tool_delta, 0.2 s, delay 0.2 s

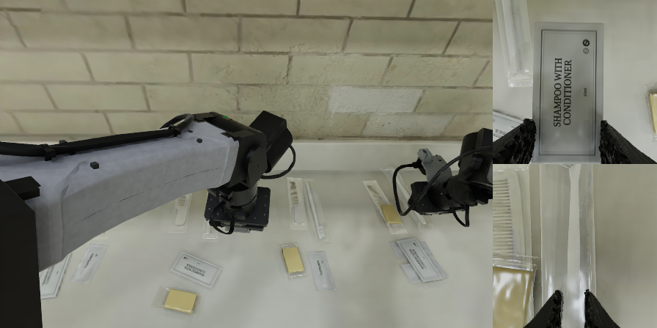R 415 510 414, -1 89 46, 100 -2 7, 17. L -1 443 311, 1 96 28, 100 2 -10, 45. Camera 548, 2 69 73, 100 -3 0

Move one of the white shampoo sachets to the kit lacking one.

R486496523503498500513 L542555521499515499495
